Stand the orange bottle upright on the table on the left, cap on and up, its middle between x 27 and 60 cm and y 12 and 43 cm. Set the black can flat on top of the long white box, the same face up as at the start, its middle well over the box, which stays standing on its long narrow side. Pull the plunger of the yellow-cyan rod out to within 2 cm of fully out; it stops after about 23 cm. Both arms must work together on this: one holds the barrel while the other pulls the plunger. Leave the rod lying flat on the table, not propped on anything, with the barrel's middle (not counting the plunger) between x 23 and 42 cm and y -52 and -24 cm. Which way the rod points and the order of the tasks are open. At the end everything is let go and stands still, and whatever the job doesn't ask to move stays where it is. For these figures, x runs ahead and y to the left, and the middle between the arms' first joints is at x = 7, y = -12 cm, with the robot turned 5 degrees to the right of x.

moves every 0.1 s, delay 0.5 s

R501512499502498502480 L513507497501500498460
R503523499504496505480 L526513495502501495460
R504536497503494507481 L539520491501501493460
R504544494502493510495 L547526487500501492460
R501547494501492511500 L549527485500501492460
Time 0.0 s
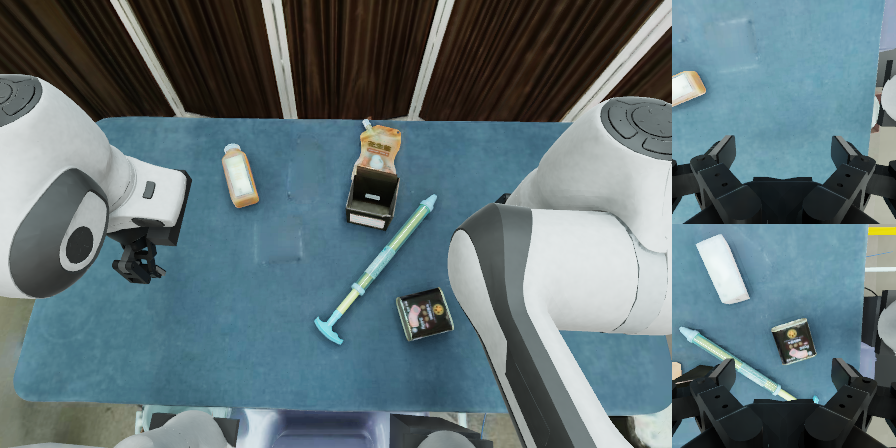C568 R560643290502600497491497400085e549556175 L434644301499600498492498400085e424557185

R498538497500494509500 L538522488500500494460
R498538499499494509500 L537521489500499493474
R498540500499493510500 L539522489499499493488
R499545500499492511500 L544524488499499492500
R499539500498494509500 L536522489499499494500
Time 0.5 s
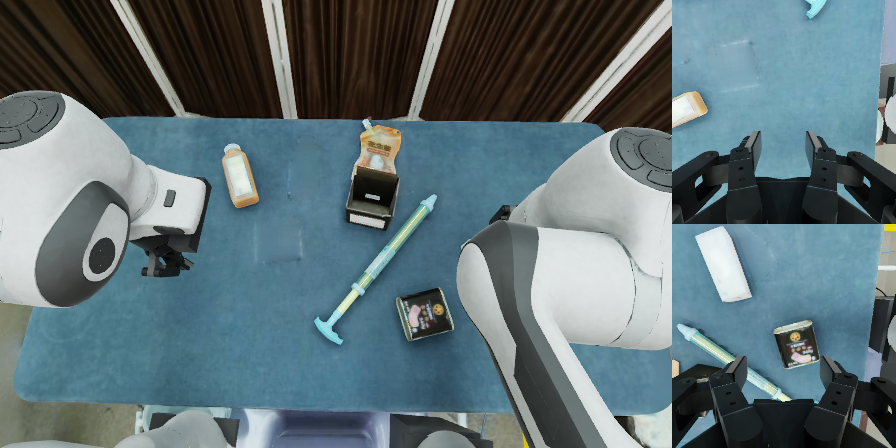C568 R563651290498600500496500400065e550556175 L444648300505600499489500401033e423557185

R500541500498494509500 L538524490498499494500
R500543501498493509500 L540525490498499494499
R500546500498492510500 L545528490497499493499
R500540500497494508500 L537525492497499495499
R501541499497494508500 L538527492497499495499
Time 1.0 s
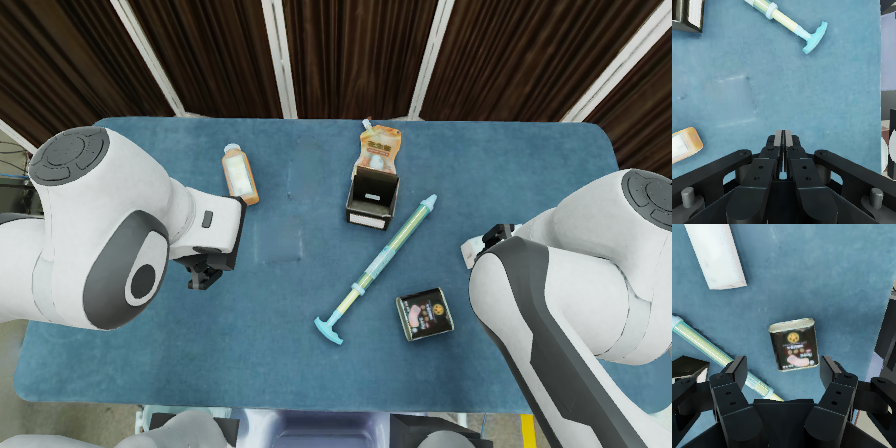C568 R564664288487599501504501400065e553554179 L457654296514599499488501401001e420557185

R502542500497493508500 L540528492497499494499
R503545500498493508500 L544530490497499493499
R504538501498494506500 L536527491496500495499
R504533501497495504500 L536528491496501495499
R503527502497496504500 L538528491497501494499
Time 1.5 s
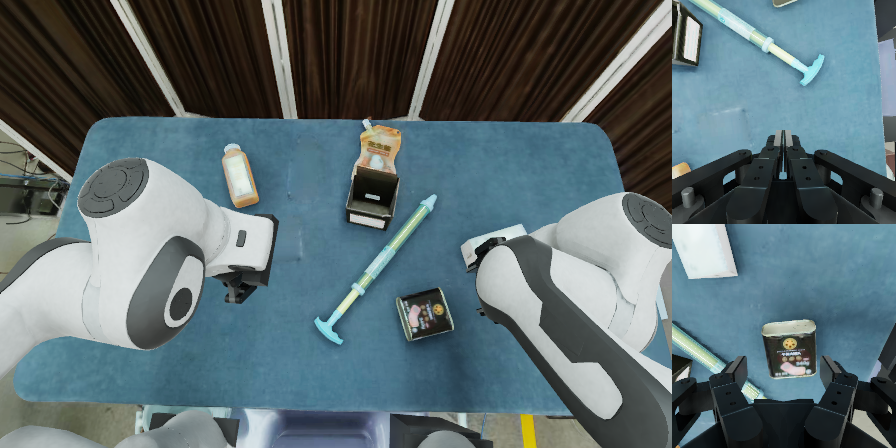C568 R565676287477597498512501401065e558551190 L470660293523597499487502401001e417555189

R503524504498496504500 L543530491497501493499
R503520504499497503500 L535527492498502495499
R503515504499498502500 L535528491497502496499
R503511503 L537529492497502495499
R502508503 L543529492498502494499
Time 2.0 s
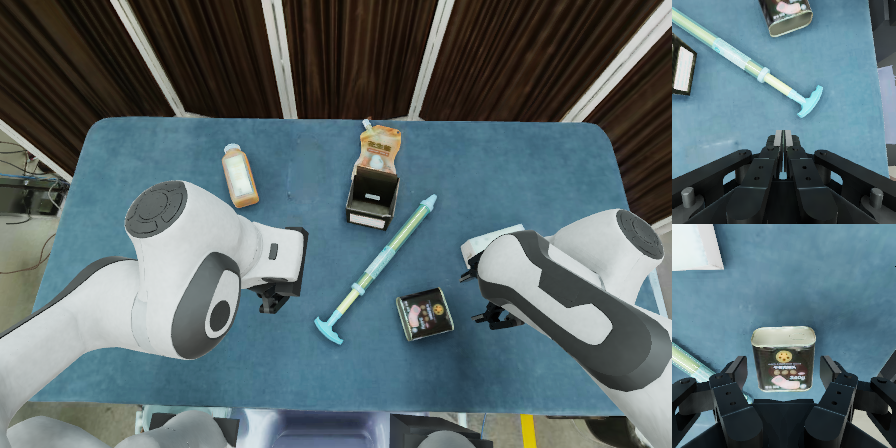C568 R565688286469595495518501402065e560549204 L484667289531595498488502401001e417552197

R501507503 L536526495498502496499
R500506503 L537527496498502496499
R501506502 L539528497497501495499
R501505502 L543530497498501494499
R501504501 L535528498498501496499
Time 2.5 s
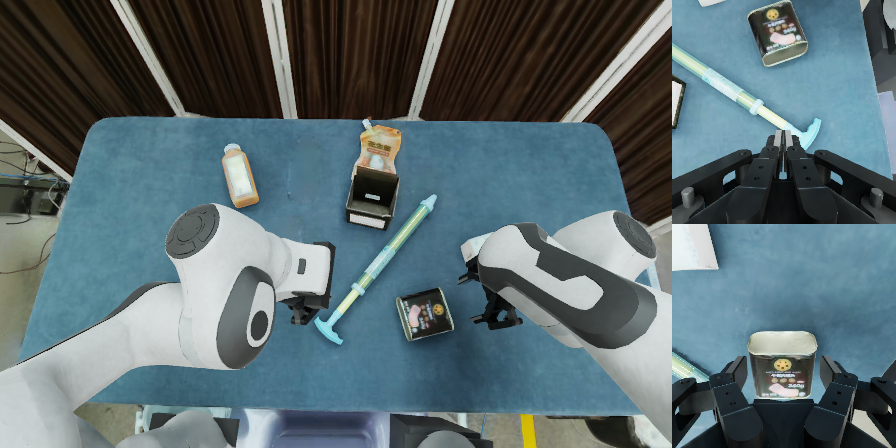C568 R566692286467594493520500402065e561549212 L497674285540592496487502401001e421550208

R501502501 L535529498498501497499
L534528499498501497499
L533527499499501496499
R499498499 L531525499499501497499
R499498499 L526524499
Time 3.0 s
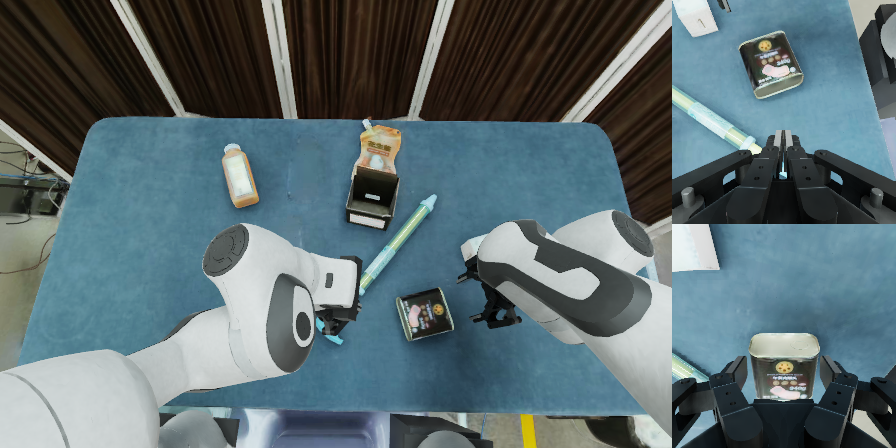C568 R566694287466594493521500402065e561549214 L510680282548587494485501401001e429549219

R499498499 L523521500499500499499
R499498499 L519518499
R499498499 L516516499500500499499
R499498499 L515515498
R499498499 L514514498
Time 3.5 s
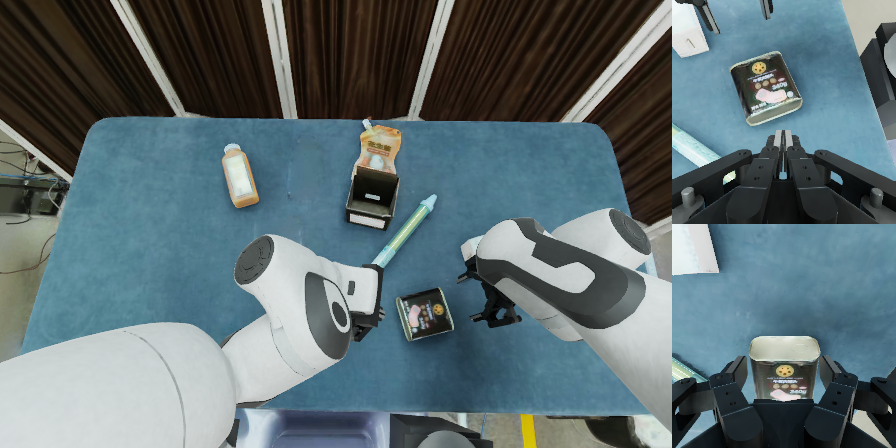C568 R566694287466594492521500402065e561549216 L521686279554584491484500401001e439550228

R499498499 L514514498500501500499
R499498499 L513515498
R499498499 L511514498
R499498499 L508513498
R499498499 L506512499
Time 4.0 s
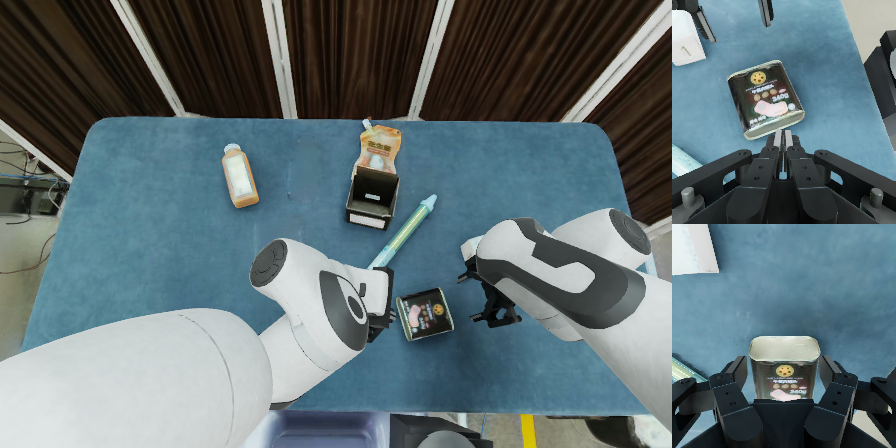C568 R566694287466594492521500402065e561549216 L526689279556582491484500401001e445551232

R499498499 L505510499
R499498499 L505510499
R499499498 L505509499
R499500498 L504509499
L503507500
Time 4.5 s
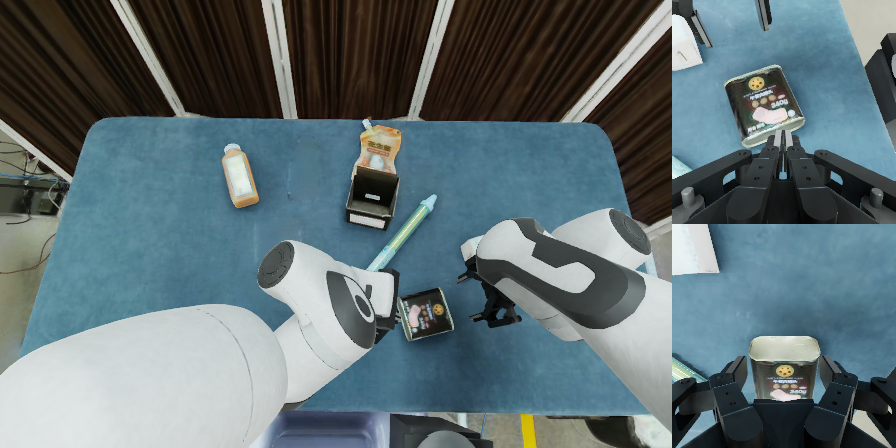C568 R566694287466594493521500402065e561549216 L529691279557582490483500401001e447552233

L502505500
hold
hold
L499497500
L499497500
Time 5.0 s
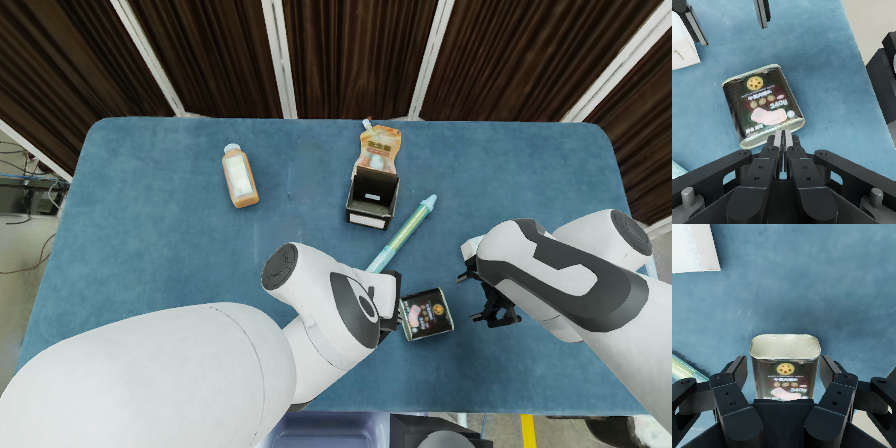C568 R566694287466594493521500402065e561549215 L530692278556582490483500401001e449553234

L499497500
L499497500
L499497500
L499497500
L499497500
L499497500
L499497500
L499497500
L499497500
L499497500
L498498499
L498499499
L497500499
L497501498
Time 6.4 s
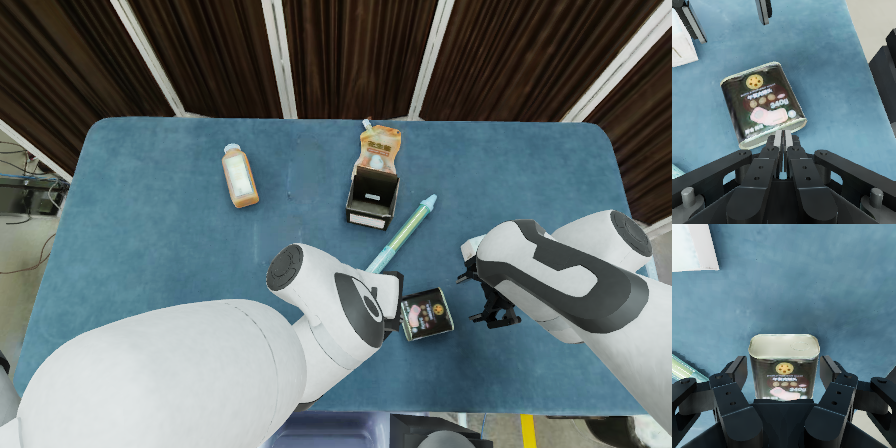C568 R566694287466594493521500402065e561549215 L530694278556582490483500401001e451553235

L497501498
L498500499
hold
hold
hold
hold
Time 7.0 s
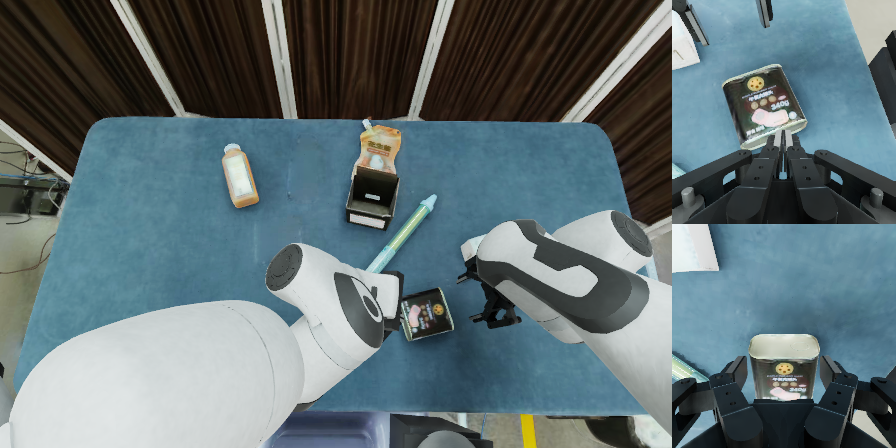C568 R566694287466594493521500402065e561549214 L530693278556582490483500401001e450553235

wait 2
R501512501500499499500 L500512500500499499499
R501524502 L499524500
R500536502 L500536500
R500547500498497499500 L501547501
R500550499497496498500 L504550503
R500548500496496497500 L508549506
R501540503497497497500 L511542508
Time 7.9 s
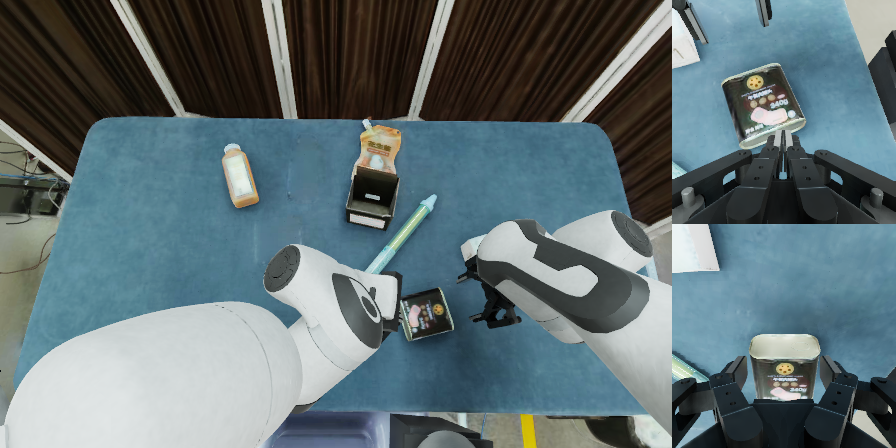C568 R566694287466594494520501402065e560549216 L530693278557582491484500401001e450553235

R500533505497497497500 L512537509
R500523506498497497500 L511527509
R499515505499497498500 L510520509
R498509505 L510514508
R497506504 L509512508
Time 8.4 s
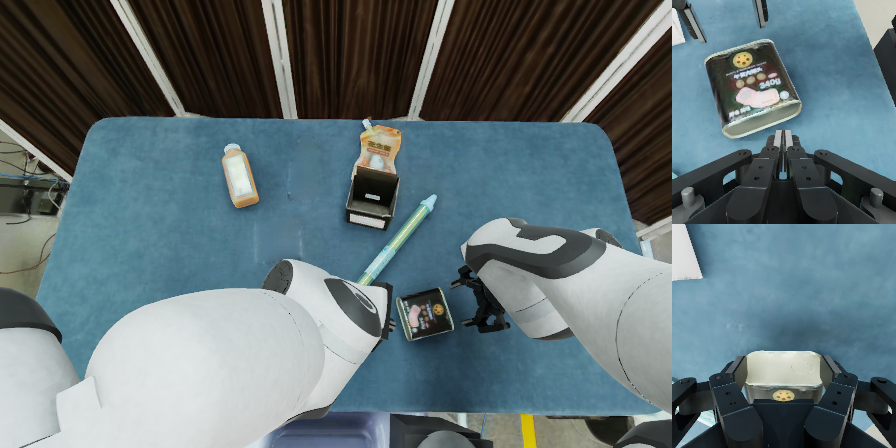C568 R565706286464593495520502402065e558552230 L528704276557582491484500401001e456556240

R497505504 L509511507
R496505503 L509512507
R495505503 L510512507
R494505502 L510513506
R491505501 L513513507
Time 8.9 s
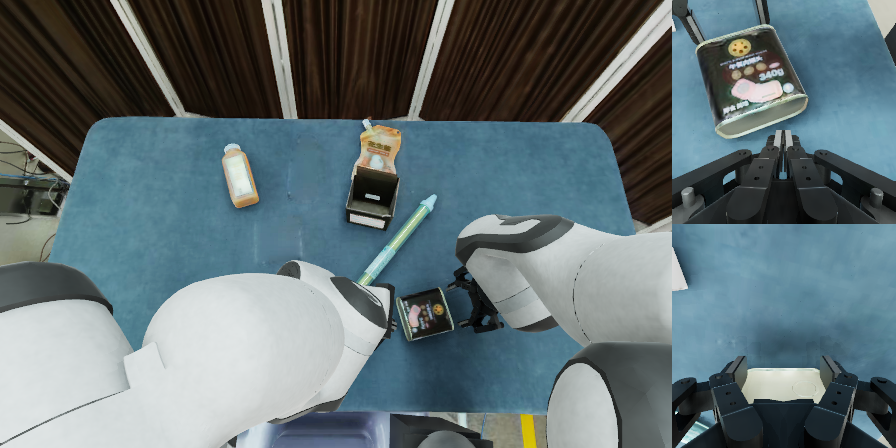C568 R565712286465594492521500402065e556554239 L529709277556582491484500401001e461560244

R489505500 L515514507
R486505497 L519512507
R484505494 L521510506
R483505492 L522508505
R484504491 L522508504
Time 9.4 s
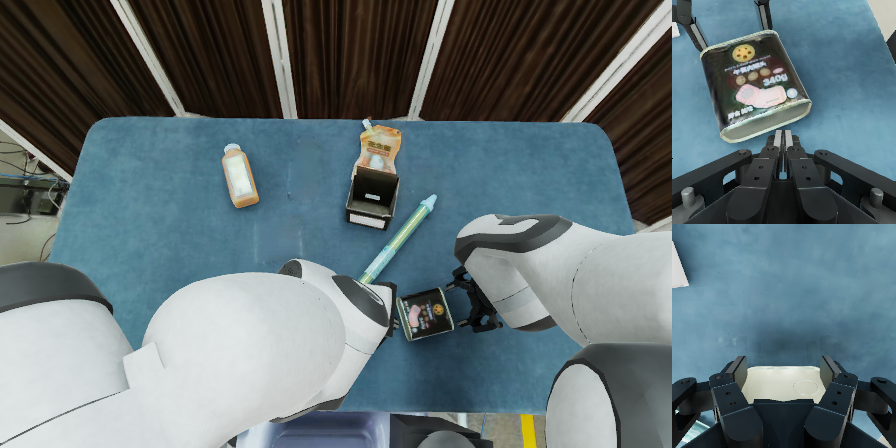C568 R565712287465593493521500402065e556554239 L530708278557582491484500401001e461560244

R481503489 L524506504
R480503489 L524506504
R478502487 L527505504
R475502486 L529504505
R473501485498498502500 L532502505
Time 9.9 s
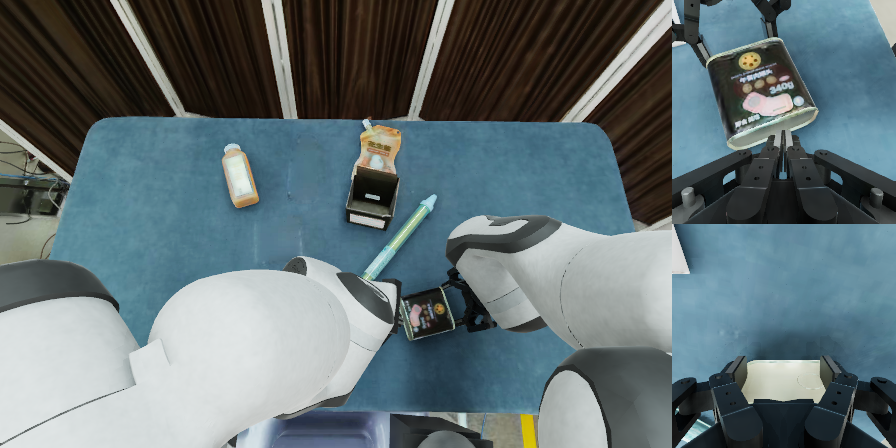C568 R562712287467594493521501402065e555554239 L533708279558581492484501401001e462560244

R471501484498498502500 L533501505
R471501484498498502500 L533502505
R471501484497497503500 L533502504
R471500484497497503500 L533502504
R471500484497497504500 L533502504
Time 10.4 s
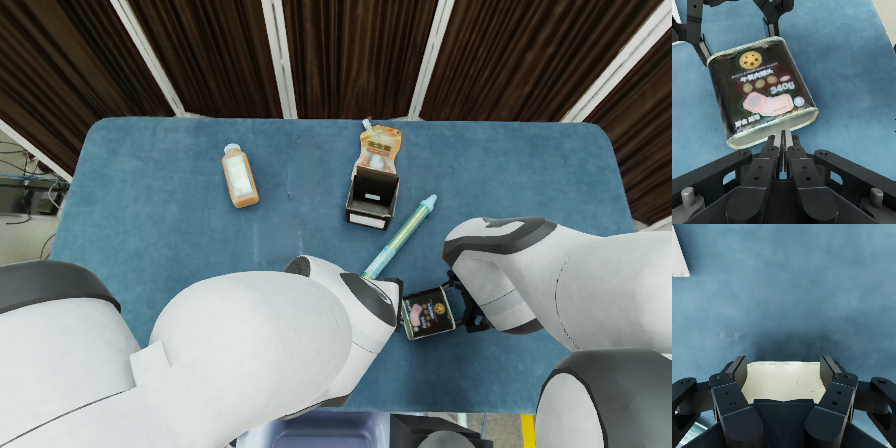C568 R563713287468595495521501402065e554554239 L533707279556582492485501401001e462560244

R471500484497497504500 L533502504
R471500484497497504500 L533502504
R471500484497497504500 L533502504
R471500484497497504500 L533502504
R478500488497498503500 L525501503499500499499
